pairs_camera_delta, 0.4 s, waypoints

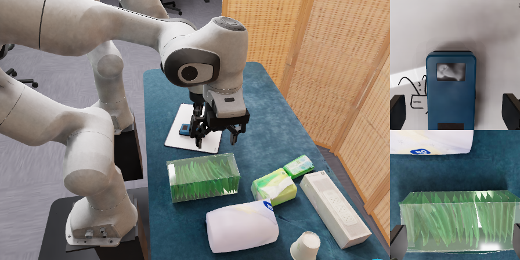R 57 37 771, -3 75 66, -98 10 -16, 85. L 14 -46 1163, -1 73 68, -14 67 -73, 76. Camera 839, 1 -74 -67

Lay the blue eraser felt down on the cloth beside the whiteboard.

L: position x=-5 y=-1 z=+4 rotation rx=+0.0 ry=+0.3 rz=+0.3 grip=+9
